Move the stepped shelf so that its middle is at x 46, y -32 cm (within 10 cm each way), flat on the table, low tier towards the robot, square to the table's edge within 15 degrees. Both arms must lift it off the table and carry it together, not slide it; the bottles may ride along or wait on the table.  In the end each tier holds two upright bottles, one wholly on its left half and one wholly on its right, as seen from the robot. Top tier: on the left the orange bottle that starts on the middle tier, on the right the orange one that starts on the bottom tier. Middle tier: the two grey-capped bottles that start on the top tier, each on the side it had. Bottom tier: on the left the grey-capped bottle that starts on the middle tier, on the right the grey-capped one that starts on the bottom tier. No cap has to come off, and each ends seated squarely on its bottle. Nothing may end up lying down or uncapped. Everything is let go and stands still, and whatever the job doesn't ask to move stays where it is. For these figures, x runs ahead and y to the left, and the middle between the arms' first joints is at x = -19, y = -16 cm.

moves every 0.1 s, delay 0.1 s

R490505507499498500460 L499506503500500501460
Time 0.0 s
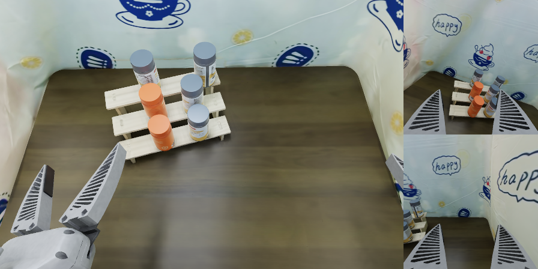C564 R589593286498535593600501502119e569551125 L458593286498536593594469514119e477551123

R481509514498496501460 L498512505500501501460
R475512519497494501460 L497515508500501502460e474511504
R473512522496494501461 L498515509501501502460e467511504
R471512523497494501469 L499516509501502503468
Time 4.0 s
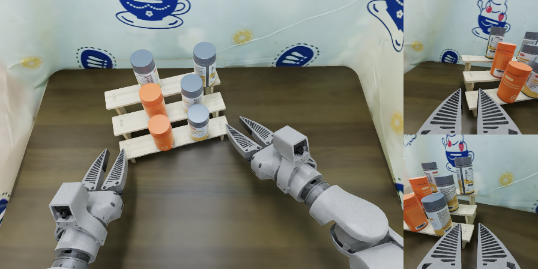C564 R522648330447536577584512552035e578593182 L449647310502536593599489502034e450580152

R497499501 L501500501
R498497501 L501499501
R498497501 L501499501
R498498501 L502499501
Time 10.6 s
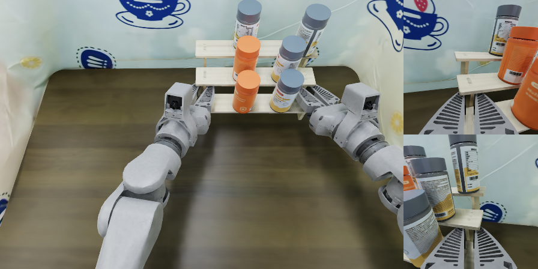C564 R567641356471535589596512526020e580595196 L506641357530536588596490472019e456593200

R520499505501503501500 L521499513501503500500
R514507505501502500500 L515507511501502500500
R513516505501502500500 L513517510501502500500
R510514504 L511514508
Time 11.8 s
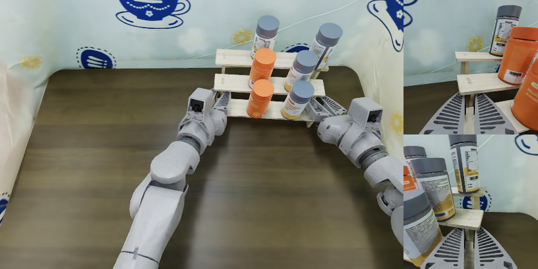C564 R577655357476535590597512521020e581594201 L517654362534536587594489467019e460592213

R499502503 L499503502
R499501503 L500503502
R499501502 L500502502
hold
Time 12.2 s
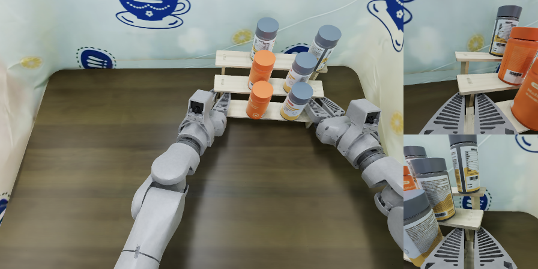C564 R577656358476535591597512521020e581594202 L517656362534535587594489467019e460592213

R499501501500501500516 L499503500500500501538
R499502501500501500516 L499504500500500501538
R499502501500500500512 L499503500500500501524
hold
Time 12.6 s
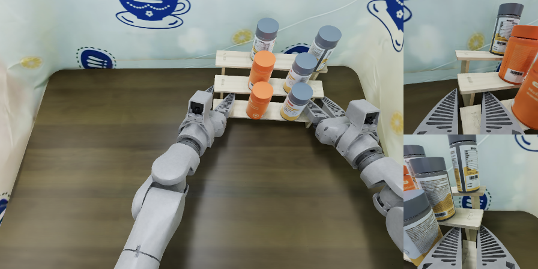C564 R577657358476535591597513521033e580594202 L517657362534536587594490467053e460592214

R499498502
R499498502
R499498502
hold
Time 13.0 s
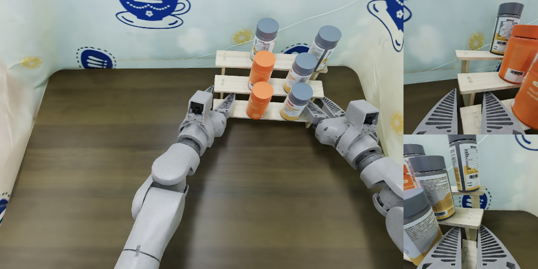C564 R577657358476535591597513521034e580594203 L517657362534536587594490467055e460592214

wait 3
R503500495501500500500 L498499495501500500500
R506500490503500500500 L496497490503500500500
R506500485503500500500 L495497486503500500500
R506499483503500500500 L495497485503500499500
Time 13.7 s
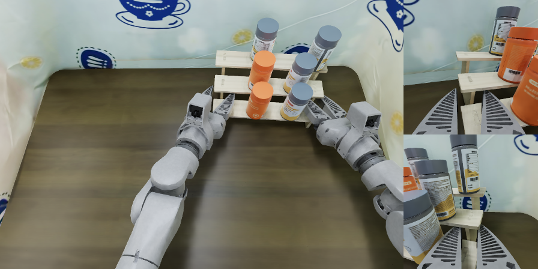C564 R578656356476532592597511522034e581594201 L516656360534534588594491467055e459592211

R505497484503500500500 L494496485503500499500
R505497484503500500500 L493496485503500500500
R504499489 L496498490
R504500490502501501500 L496499491502500500500
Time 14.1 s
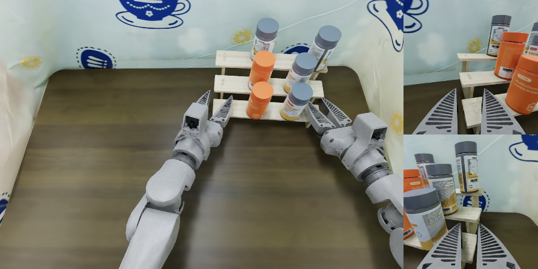C564 R579655351476528593597510522034e581595196 L514654355534530589594492467055e458593206

R504498490 L496498492503500499500
R503500489501500501500 L495498491
R502500493 L497501493
R503500494501500500500 L498500495501500500500
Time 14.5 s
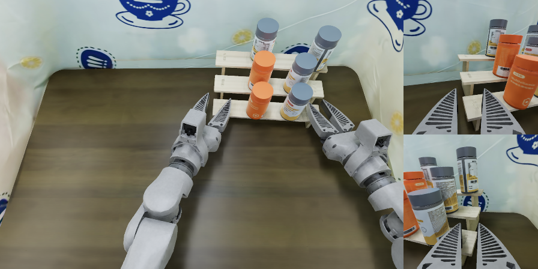C564 R580654348476526593597510523034e581595193 L513653353534527590594493467055e457593203

R503500493 L497499495
R503501492501501500500 L497500493
R503500493 L497500493501500500500
R504501492501501500500 L496500494
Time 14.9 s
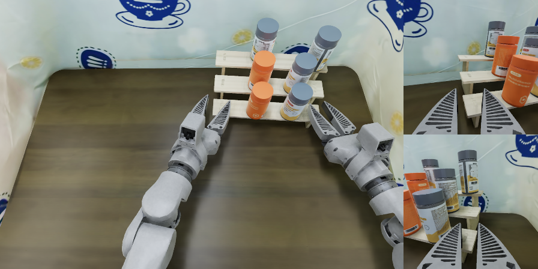C564 R580653346476525594597509523034e581595192 L513653351534526590594493466055e457593201

R503501494 L497500496
R502501497 L498500498
R502502498
R502501498 L499501499
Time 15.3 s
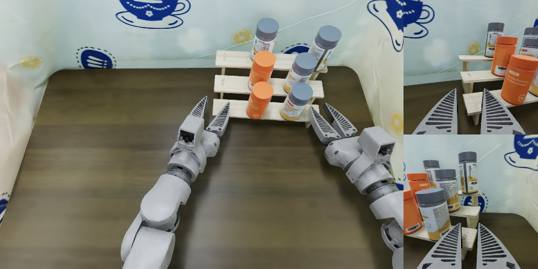C564 R581653345476524594597509522034e581594190 L512652350534525591594493467055e457594200

R502501498 L499501499
R502501499
R502501499
hold
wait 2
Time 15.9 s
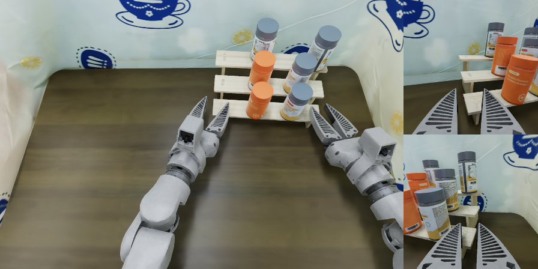C564 R581653345477524594597509522034e581594189 L512652349534525591594493466055e456593198

hold
R502492492498500500500 L497491492498500501500
R504483485496501499500 L495481485496500502500
R507475475493505497500 L503470479493501503522
R507470469491509495500 L511463476492501505522
R505469467490511495500 L522456480491502506512
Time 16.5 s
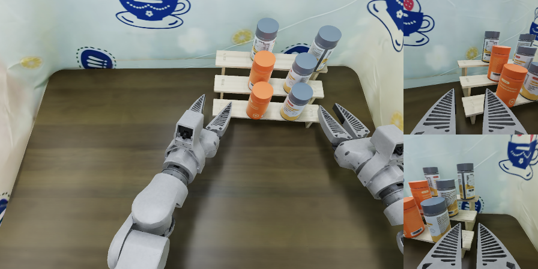C564 R584644339483530594598507516034e581593179 L512642344534532588594494466069e455593192

R502470468489512496500 L528456484491503506500
R501478476492510497500 L528463498492503505500
R500484483495507498500 L525473509493502505500
R500491488496505499500 L521478514495501504500
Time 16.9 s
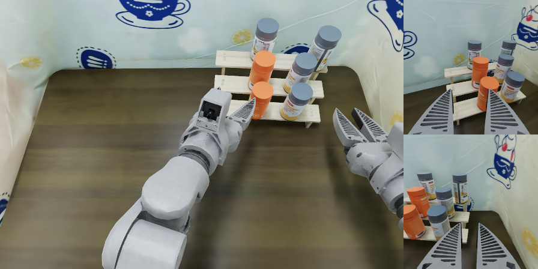C564 R586633329499541591600502501034e575589168 L523628339535545582593497462075e458594194

R500492491496503499500 L518481513496501503500
R499496495 L509488508
R498499498 L508491509499501502500
R498502499 L509495509498501502500
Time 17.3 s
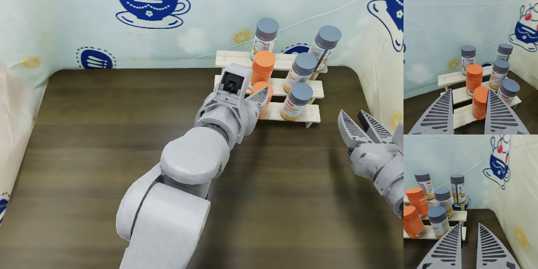C564 R587630326503544590600501497034e572589166 L529623343534551579592499461075e462594205

R498502499 L509495509
R498502499 L507496508498500502500
R499501500 L506498506
L505497506
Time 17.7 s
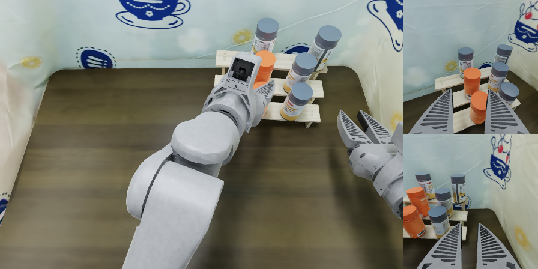C564 R586630326503545589600501497034e572588166 L532621346534553577592500460075e465593211

L504498504499500501500
L505499504
L505499504499501501500
L504499504
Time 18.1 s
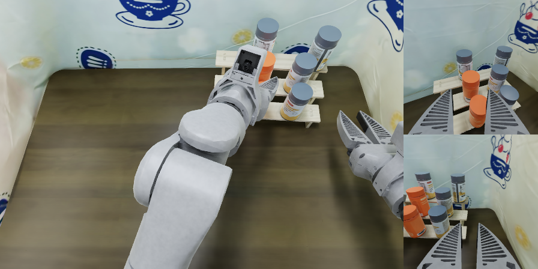C564 R586631326503545589600501497034e572588166 L534620348534555577592500460075e466592215

L503499502
L503500500
L503501499
L503501499
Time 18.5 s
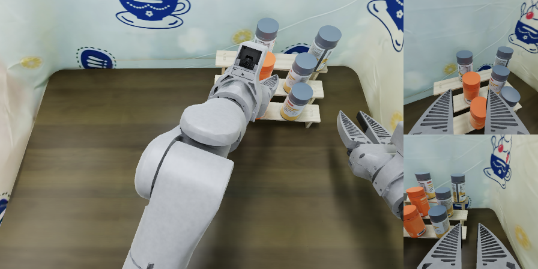C564 R586631326503545589600501497034e572588166 L534620349534555577591500460075e466592216

L503501499
hold
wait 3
L504506508
L507511515
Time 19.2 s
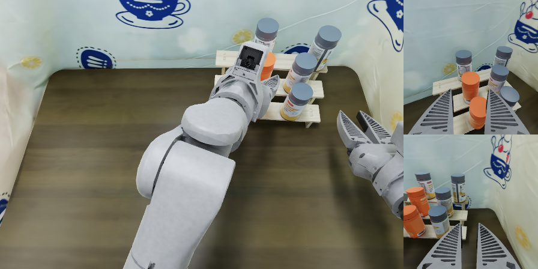C564 R586631326503545589600501497034e572589166 L534621349534556576591500459075e467591217

L510512523
L511513526
L509513525
L506511521
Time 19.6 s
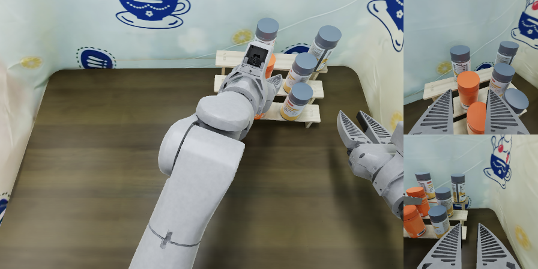C564 R586631326503545589600501497034e572589166 L539628356534556575591500458075e469590222

L502505514
L501503511
L502504512
L501502509
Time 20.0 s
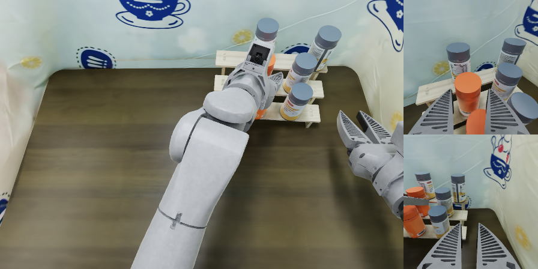C564 R586631326503545589600501497034e572589166 L541631360534556575591500458075e470589225

L499498506501499500466
L498497504500499500466
L498497503500499500484
L497498502500499500489
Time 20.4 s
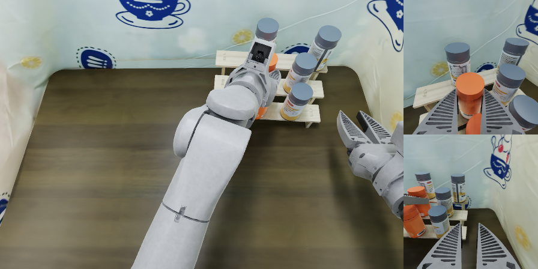C564 R586631326503545589600501497034e572589166 L542632362534556575591500459053e471588227

L497499501501499500489
L498500501501500500489
L499494501e496499503
L500489501
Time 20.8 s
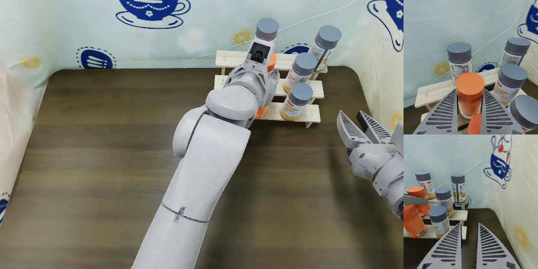C564 R586631326503545589600501497034e572589166 L541632362534556576591500459053e471588227

L499485501
L500485500
L501490500
L501496499
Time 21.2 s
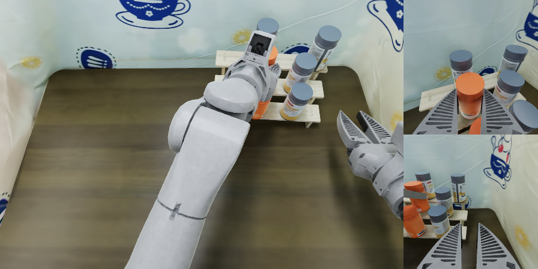C564 R586631326503545589600501497034e572589166 L540627362534555576591500459053e470587228

hold
hold
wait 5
L493494501
L485487501
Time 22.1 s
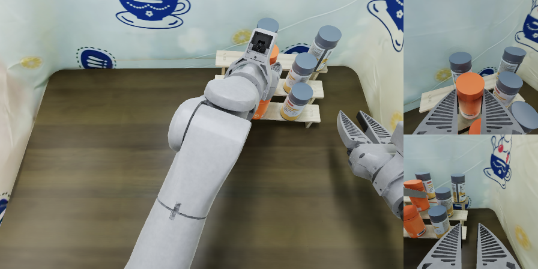C564 R586631326503545589600500497034e572589166 L540626362534555576591501459053e470587228

L475481507500497500490
L469477512500496500490
L471481520500495500490
L474486526500495500490
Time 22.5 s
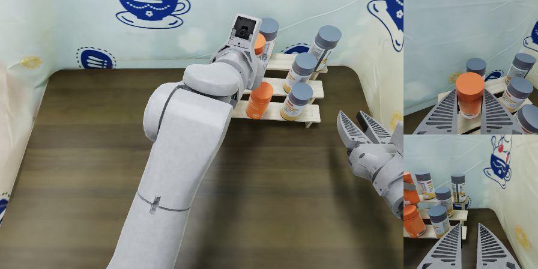C564 R586631326503545589600500497034e572589166 L530619365530556577593501463053e467587230

L483492521500496500490
L485494520500496500490
L487496519500496500490
L490495516501496500490
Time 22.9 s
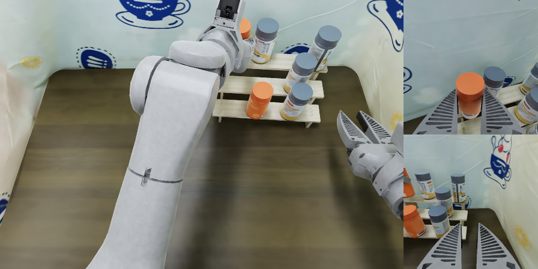C564 R586631326503545589600500497034e572589166 L524617372526556578595501468053e467584234

L494501512
L495507509501498499490
L495508507
L497504505
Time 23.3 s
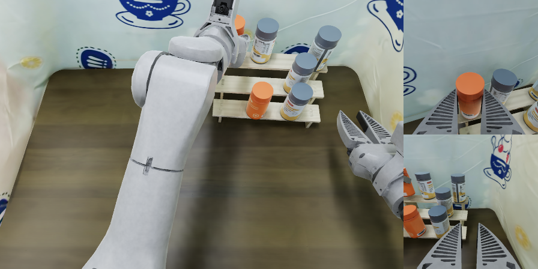C564 R586631326503545589600500497034e572589166 L521618377524556579596500471053e468583236

L498504503
L499505502
L499506502
L498506502e494499501
